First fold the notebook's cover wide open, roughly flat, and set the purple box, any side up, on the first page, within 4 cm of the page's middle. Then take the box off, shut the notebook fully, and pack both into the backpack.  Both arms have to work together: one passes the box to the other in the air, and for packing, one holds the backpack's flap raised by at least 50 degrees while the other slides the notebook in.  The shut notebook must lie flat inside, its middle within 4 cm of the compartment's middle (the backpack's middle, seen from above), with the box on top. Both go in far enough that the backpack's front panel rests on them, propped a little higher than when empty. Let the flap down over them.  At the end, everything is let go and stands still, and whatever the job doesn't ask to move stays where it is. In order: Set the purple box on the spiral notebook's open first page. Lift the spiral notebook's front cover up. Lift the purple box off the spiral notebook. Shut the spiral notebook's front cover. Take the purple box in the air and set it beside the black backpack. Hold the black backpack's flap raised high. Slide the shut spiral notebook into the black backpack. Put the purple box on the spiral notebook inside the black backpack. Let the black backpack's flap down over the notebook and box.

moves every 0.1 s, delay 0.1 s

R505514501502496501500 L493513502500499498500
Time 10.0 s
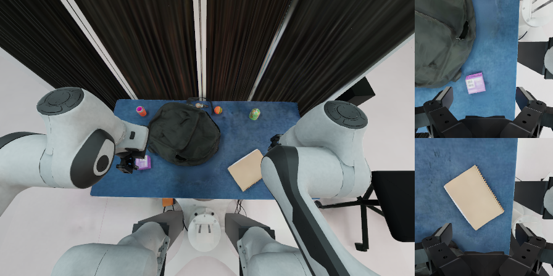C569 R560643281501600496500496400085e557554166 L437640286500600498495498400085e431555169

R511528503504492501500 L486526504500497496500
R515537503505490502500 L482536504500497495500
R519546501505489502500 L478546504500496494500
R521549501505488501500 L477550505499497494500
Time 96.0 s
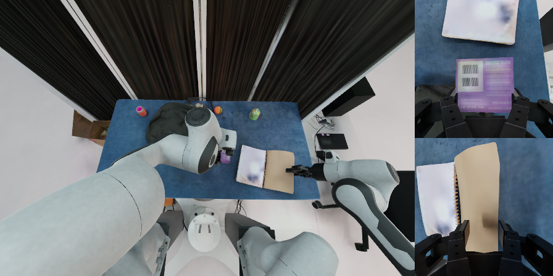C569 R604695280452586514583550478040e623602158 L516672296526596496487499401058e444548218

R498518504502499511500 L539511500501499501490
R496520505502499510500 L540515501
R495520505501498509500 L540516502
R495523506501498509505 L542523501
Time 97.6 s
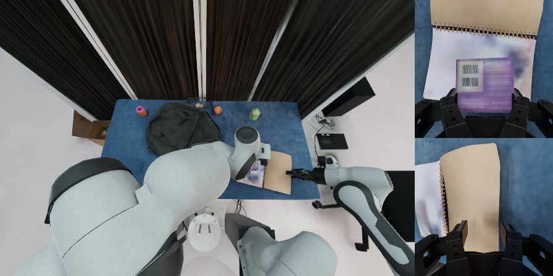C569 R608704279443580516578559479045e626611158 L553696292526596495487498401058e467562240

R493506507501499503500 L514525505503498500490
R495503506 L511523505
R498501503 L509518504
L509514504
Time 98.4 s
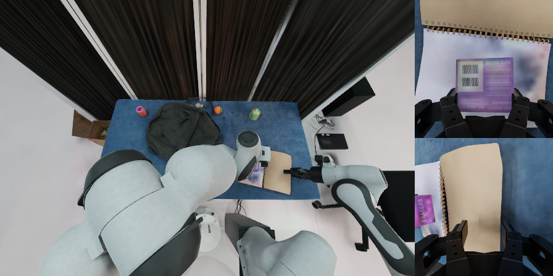C569 R606706281440578516576562480045e628615159 L556705292526596495487498401058e472568245

L504503503
L504503503
L504503503
L504503503
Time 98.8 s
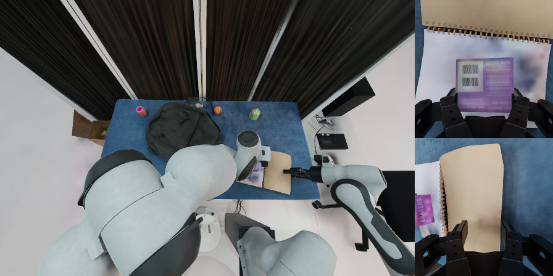C569 R606706281440579516576562481045e628616159 L556705292526596495487498401058e473568245

L504503503
L504503502
L503503501
L502502501500500500527
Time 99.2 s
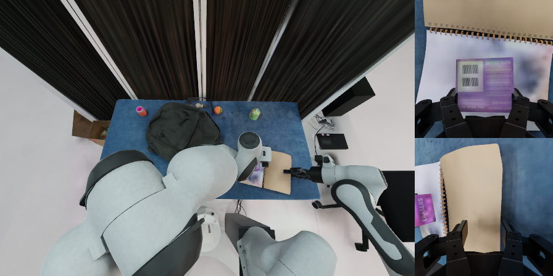C569 R606706281440578516576562480045e627616159 L557705293526597497488500401058e473568245

L500502501500500500527
L500502501500500500527
L499502501500500500520
L499501501500500500507
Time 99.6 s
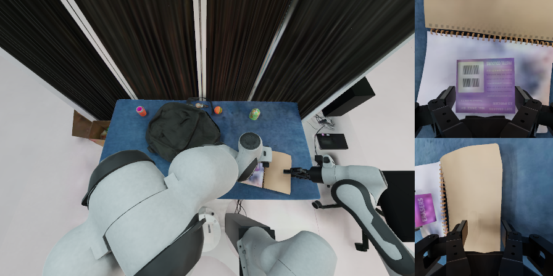C569 R606706281440578516576562480045e627616159 L558705293526597498488501401082e474569245

hold
hold
hold
hold
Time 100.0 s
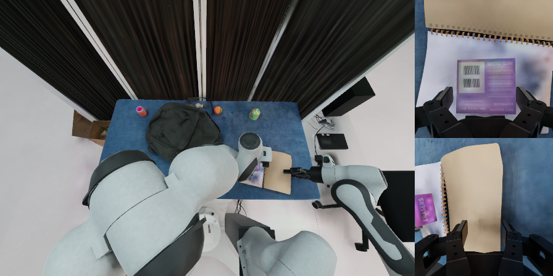C569 R606706281440578516576562480045e627616159 L558705293526596498488501401085e474569245

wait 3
L499499499
L498498499
L497491500
L495485500
L495484500
L493480499
L492478498
L491478497
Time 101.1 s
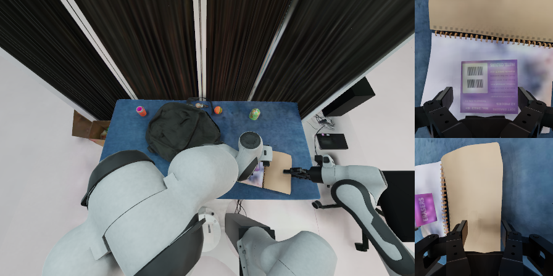C569 R606706281440578516576562480045e627616158 L558704294527596499489502401085e473568244

L489478496
L488479495
L487479494
L486480493
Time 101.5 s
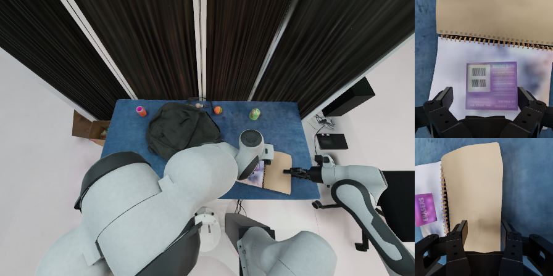C569 R606706281440578516576562480045e627616158 L558700295527596499488502401085e472567243

L487483493
L487486493
L487488492
L487490492
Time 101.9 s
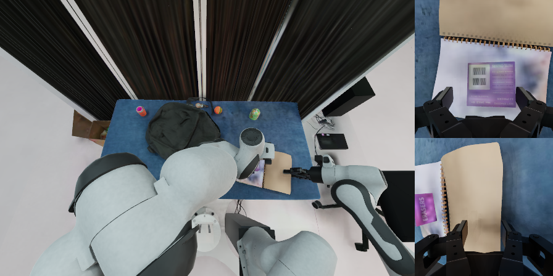C569 R606706281440578516576562480045e627616158 L558698295527596499488502401085e471566242

L487490492
L487490493
L488490493
L488490493
L488490493
L488490493
L488490493
L489490493
L492492495
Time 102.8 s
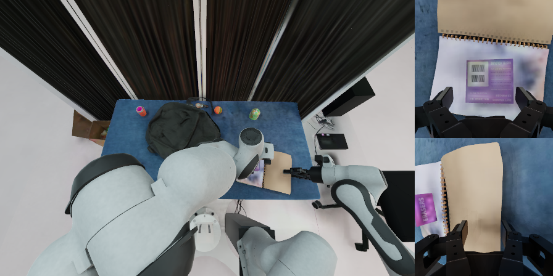C569 R606706281440578516576562480045e627616158 L557698294526596498488501401085e470565242

L496495496
L499498497
L500501497
L501501498
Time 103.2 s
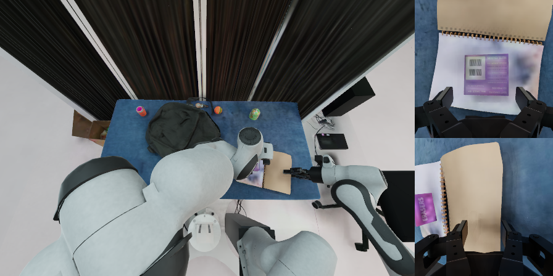C569 R606706281440579516576562480045e627616159 L555696294526597498488501401085e469563240

L501501498
L502501499
L502501499
L502501499
L502501499
L502501499
L502501499
L502501499
L507510498499502500500
L512520497499503500500
L513526497500503500500
L515530500500503500500
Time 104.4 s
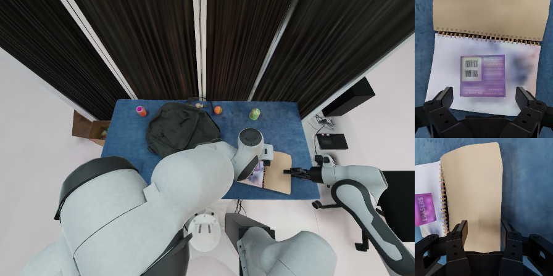C569 R606706281440579516576562480045e627616159 L555697291525597496487500401085e469564241

L515527504
L515522507
L514516508
L513511507502502498500
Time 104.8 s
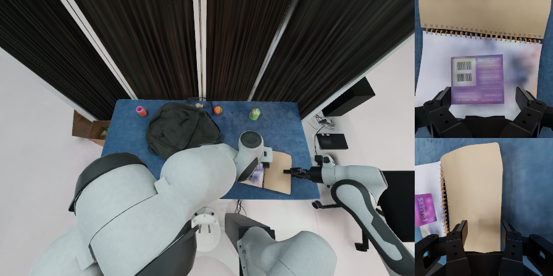C569 R606706281440579516576562480045e627616159 L556702290524597495486498401085e471566243

L512508507502502498486
L511506507502502498486
L510505507502502498460
L510504506502502499468
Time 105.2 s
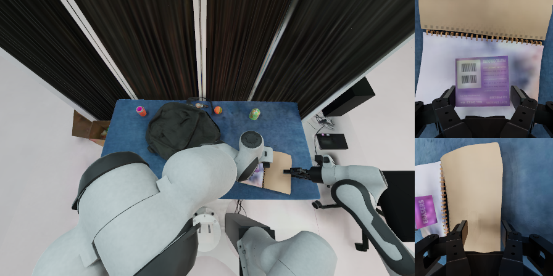C569 R606706281440579516576562480045e627616159 L557702291525597495486498401070e472566243

L509503506502502499460
L508504505502502499465
L508503505502501499460
L508502505502501499460
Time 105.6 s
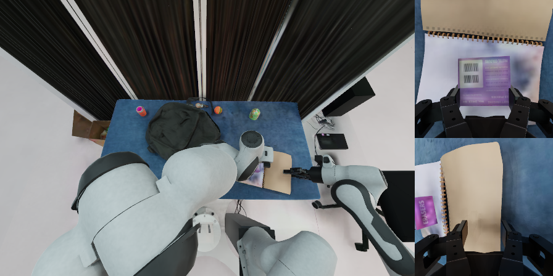C569 R606706281440579516576562480045e627616159 L557702291525597495486499401058e472566243

L508498505502501499460
L508493505
L508481505
L507469504
L506455503
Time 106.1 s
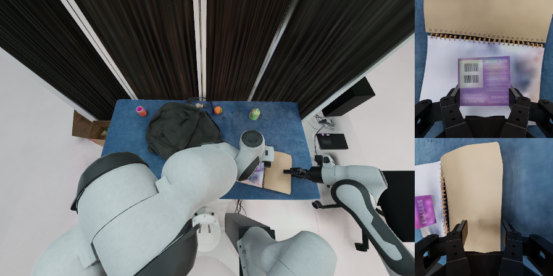C569 R606706281440579516576562480045e627616159 L558700292525597496486499401058e471566242

L504444502
L503456501
L501471501
L500488501
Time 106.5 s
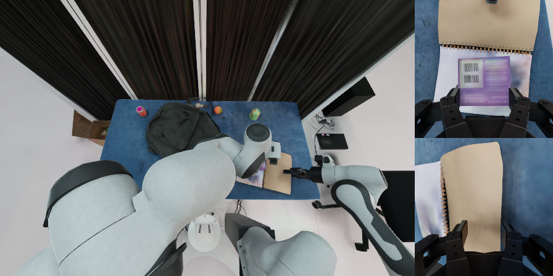C569 R606706281440579516576562480045e627616159 L559687292526596496485500401058e467561238

hold
L499504501
L499503502
L501502502
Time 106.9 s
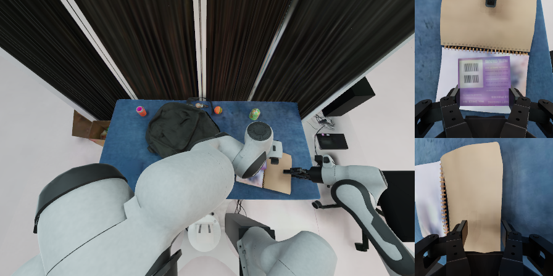C569 R606706281440579516576562480045e627616159 L559685292526597496485500401058e466560236

L502501503
L502501503
L502501503
L502501503
L502501502
L503501502
L503501501
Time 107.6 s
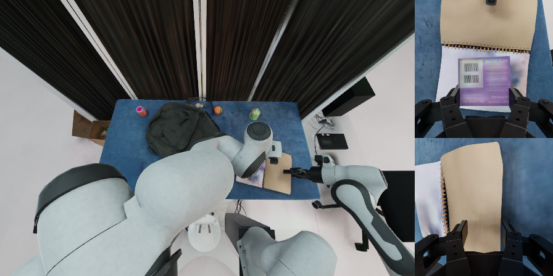C569 R606706281440579516576562480045e627616159 L558685292526597496485500401058e466560236

L504500501
L504500501
L503500501
L503500501
L503500502
L503500501
L503500501
L503500501
L503500501
L503500501
L503500501
R498498501 L491491503
R497496501 L479482505
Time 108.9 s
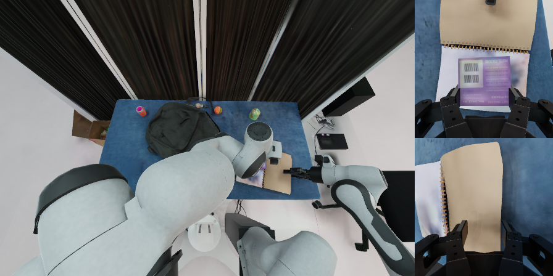C569 R606706281440579516576562480045e627616159 L558685292525597496485500401058e466559236

R495494501499500499500 L468474506
R494492502 L457469505
R494491502 L450467502
R494491501 L449469499
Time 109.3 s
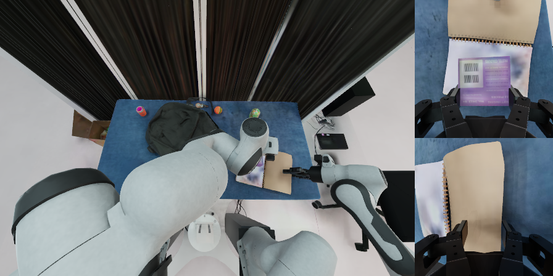C569 R605705281441579516577561481045e627616159 L552680295525597498486502401058e462557234

R494489501498501498500 L448475497
R494487501 L447481496
R494486500498501498500 L449486495498501498490
R494484500498502497500 L448490496
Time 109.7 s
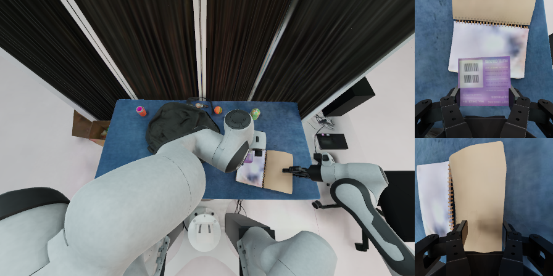C569 R603702282442580515578560481045e627614159 L538674298524597498486502401058e454552227

R494482499498502497500 L448492496498500498490
R494481498497502496500 L448493497
R493479498497502495488 L448494497499500498490
R492477497497502493488 L448493497
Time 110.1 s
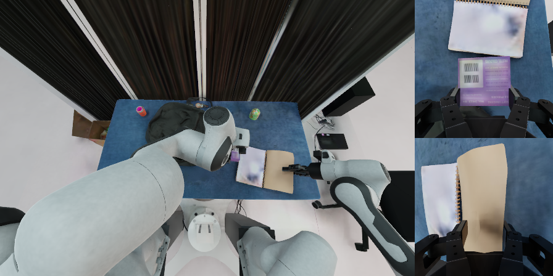C569 R601697283446583514581556481043e627610160 L522673300524597498488501401058e447549222

R492476497497502493490 L449493497499500498490
R490477497496503491493 L449493496
R488478497496503490493 L449492496499499497490
R487479497496503489493 L451493496499499497490
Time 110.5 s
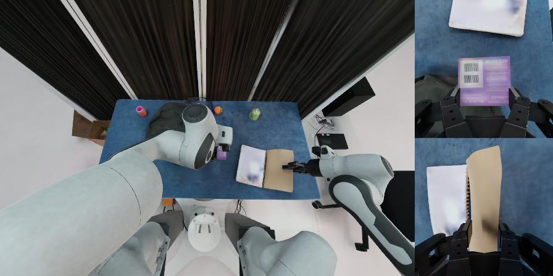C569 R598691285451587512584550480030e626605161 L508673301523597498489501401058e443548219

R486481498496503488500 L451493496499500497490
R486484498496503486500 L451493497499500497490
R487486500496503485500 L452493497499500497490
R486488501496502484495 L452493497499500497490
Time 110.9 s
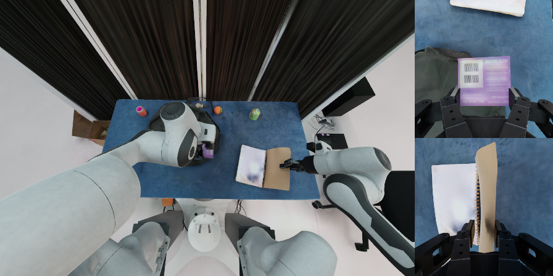C569 R592685285460591509589541478026e624597163 L494672303523597498491501400058e439547215

R486490503496502483495 L452493497
R486491505496502482495 L452493497
R485492507496502482500 L452493498500500498490
R485493508496502482500 L451494498
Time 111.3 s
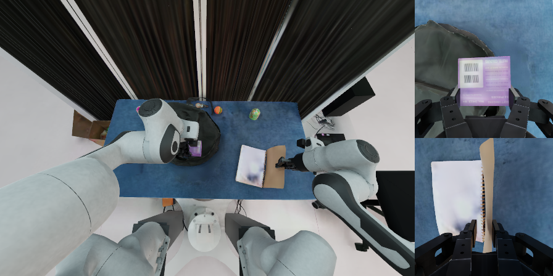C569 R585681285474596505593527477021e622588169 L479672305525597498493500400058e435547212

R486494509497502482500 L451494498
R483497510497502480500 L465494495
R479498511496502478500 L480494494
R476502512496502478500 L493495492
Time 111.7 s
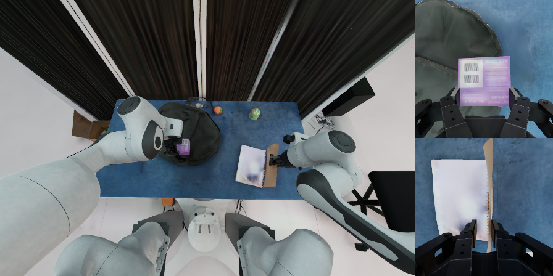C569 R577680287489599501596511476021e619579179 L466672306525597498495500400058e433547210

R475504514496502478500 L499495492501503499490
R477508515497502479507 L499496492501503499490
R479510518498502480507 L499496492501503499490
R482513519499502483511 L499496492501503499490
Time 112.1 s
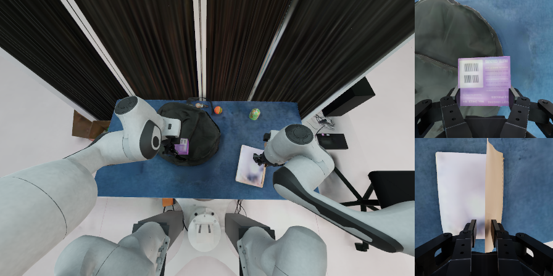C569 R564682288509599495597490477027e612567199 L465671306525597498495500400058e432546210

R484517520499503485505 L499496492501503499490
R487522519500503489509 L499495493501503499490
R489525517500504492505 L500495493
R492526515500504494509 L499496495
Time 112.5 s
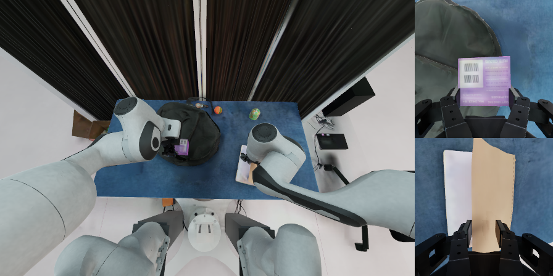C569 R557690291521598494595478478037e600560215 L466671305525597499493500400058e432546209

R494525514500504496505 L499497497
R495522513501504497506 L499499498
R494520512501504498500 L499499498
R494516511501503498500 L499499498
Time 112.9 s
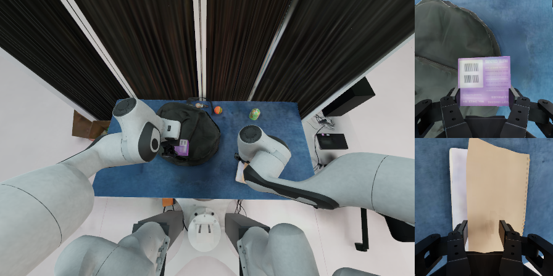C569 R554697293523597493594475478043e592558225 L466671305525597499493501400058e432546208

R493514510501502499500 L499499498
R492509511502502499500 L499499498
R490506511502502499500 L499499499
R490497510 L499499499
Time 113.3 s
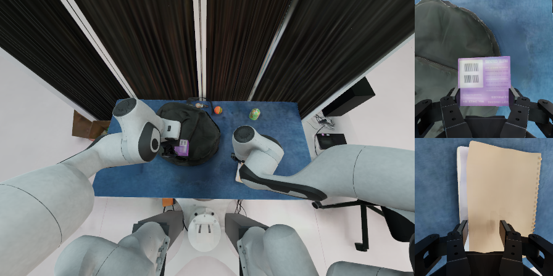C569 R551701294525597492594474477044e589559231 L466671305525597499493501400058e432546208

R492490509
R496490507
R499487504500503500506
R502486501500504500506
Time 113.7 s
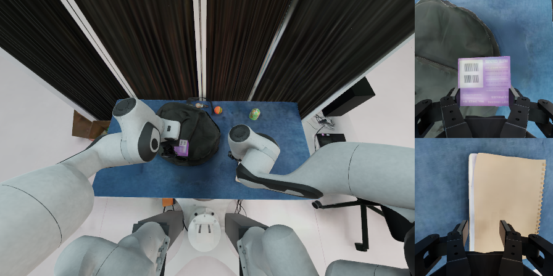C569 R548699296525597495594474478044e588559232 L465671304525597499492500400058e432546207

R504485500499504500505
R505485499499504500500
R505487498498503500500
R505487497498502500500
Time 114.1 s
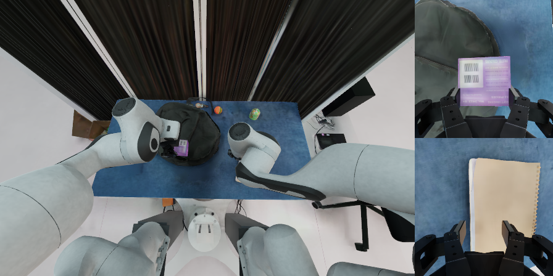C569 R548696297525597495594474477050e588558230 L465670304525597499492500400058e432546207

R505488496
R505490496
R505493496498502501500
R505496496498502501500
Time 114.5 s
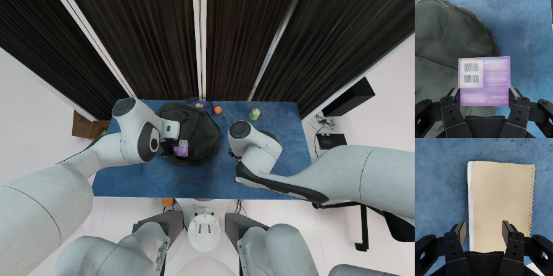C569 R548693297526597496594474476050e589557228 L465670304525597498492500400058e432546207

R504498495497502501500
R504498495497502501500
R503498496498502501500
R503498496498502501500
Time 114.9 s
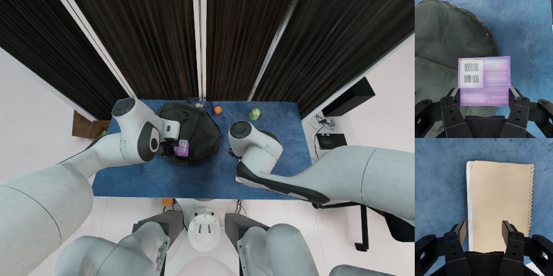C569 R548692297526597495594474476050e589557227 L465670304526597499493500400058e432546207

R503498496498502501500
R503498496498502501500
R503498497498502501500
R503498497498502501500
R503498497
R503498497
R502498497
R502498497
R502498497
R502498497
R502498497
R502498497
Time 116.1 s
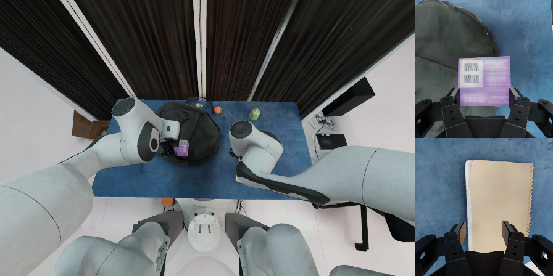C569 R548692297526597495593474475050e589557227 L465670304526597499493500400058e432546207

R502498498
R502498498
hold
hold
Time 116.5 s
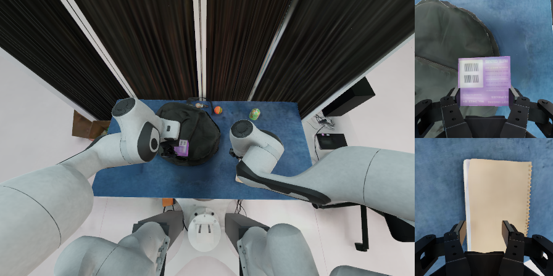C569 R549692296526596494593474475050e589557226 L465670304526597499493500400058e432546207

hold
hold
R496495502498507505500
R492490506498514509500
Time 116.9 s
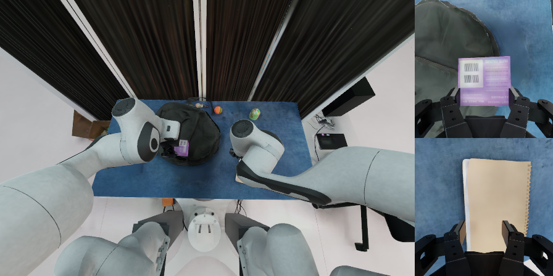C569 R549692296525597493593474474050e589557226 L465670304526597499493500400058e432546207

R490484510497520512506
R488481514498523514506
R486480515498524515509
R484480513497525515500
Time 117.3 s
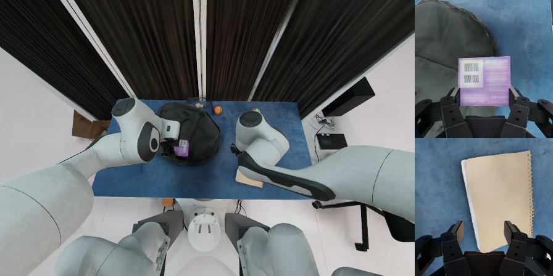C569 R547688298515598487589481459056e592557225 L465670304526597499493500400058e432546207

R483480512497526516505
R483480512497526516500
R483480512497526516505
R484480512496526515500
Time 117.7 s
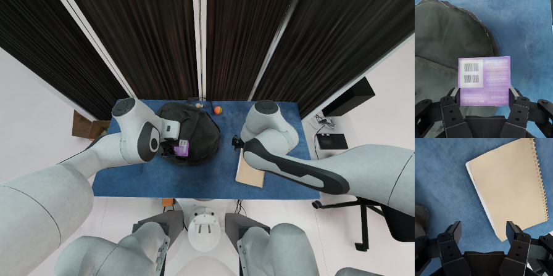C569 R544683301497599483579492439061e598560223 L465670304526597499493500400058e432546207

R484479512496526515506 L503500501
R484479512496526515500 L507500502
R484479512497526515506 L518500505
R484480512497526516500 L528500509500501500490
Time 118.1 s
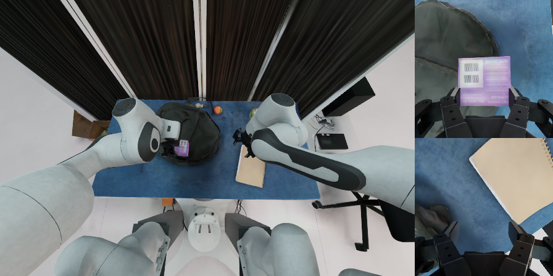C569 R540677304480596482562499421067e604563221 L466670304526597498492500400058e432546207

R484480513497526516506 L539500514500502500490
R484480513497525516500 L547501519
R486485510498519512500 L538505519
R486486509498519512500 L539508522499500501490
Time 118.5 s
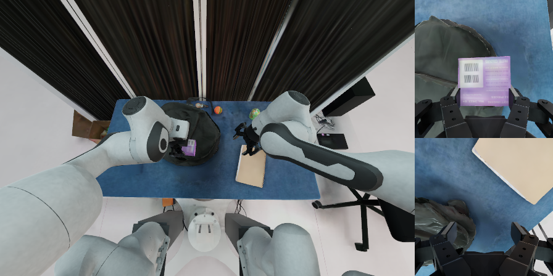C569 R537671307462592487539503408074e609566217 L477668305527596499488502401058e434546209

R485485509498521513500 L541510524
R487489506498517511500 L533510522
R487487506498518511505 L538510523499499501490
R486486506497520513505 L542510523499500501490
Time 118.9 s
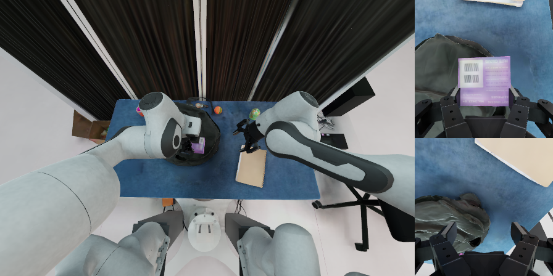C569 R534668310453588492525505403074e611568215 L486668308527596498487501401058e437547213

R487488505498516511505 L535509521
R487488505497516511500 L537510521
R487488505497517511500 L536510521499499501490
R487487505497517511500 L535509520
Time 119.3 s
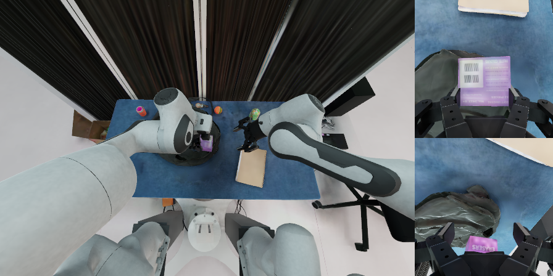C569 R532664312444583499507504400079e614569213 L496668311527596497484501401058e440548219

R490490503498512509500 L527509518
R491492502498511508506 L524509517
R491492502499510508506 L521510516499499502490
R491492502499510507505 L520509515
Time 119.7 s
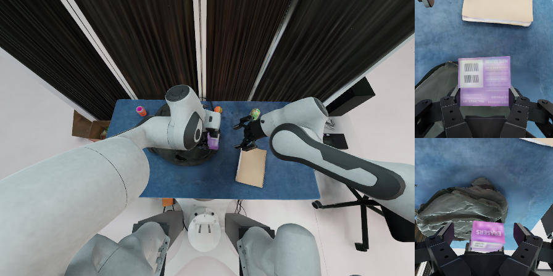C569 R530662313440580504498503400082e615570211 L502668313527596496484501401058e442549222

R491493501499509507500 L519509514
R492493501498508507500 L517509513
R493494501498507506500 L515509513
R493494501498507506500 L514509513
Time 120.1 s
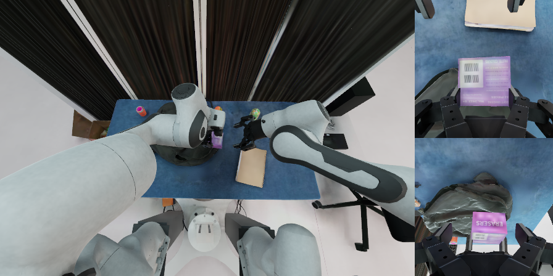C569 R529661314438578508491502400085e616571210 L506668314528596496483501401058e444549225

R493494501499507506500 L514509513
R493495501499506506500 L512509512
R494496500499505505500 L510509510
R494496499499504504500 L507509509
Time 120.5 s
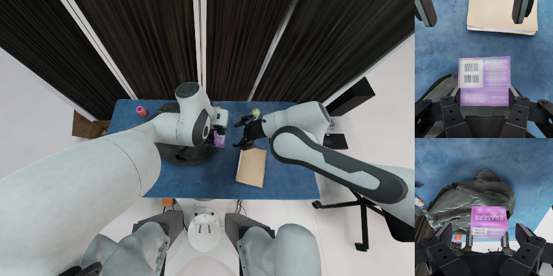C569 R529660315436576510487502401085e616571209 L509668315528596496483501401058e445550226

R494497499499503504500 L505509509
R495497499499503504500 L504509509
R495497499499503504500 L504508509
R495497499499503504500 L504508509
R495497499499503503500 L504508509
R495497499499502503500 L504509509
R495497499499502503500 L504509509
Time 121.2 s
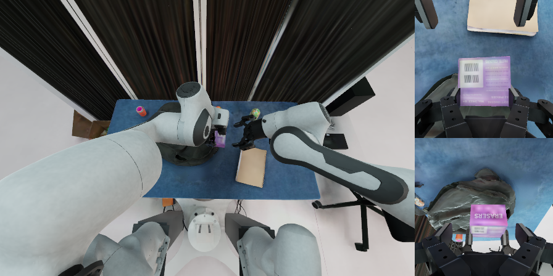C569 R529660315436576510486501401085e616571209 L509668315528596496484501401058e445550227

R495498499499502503500 L503508508
R495498499499502503500 L503507507
R495498499499502503500 L502506507
R495498499499502503500 L502505506
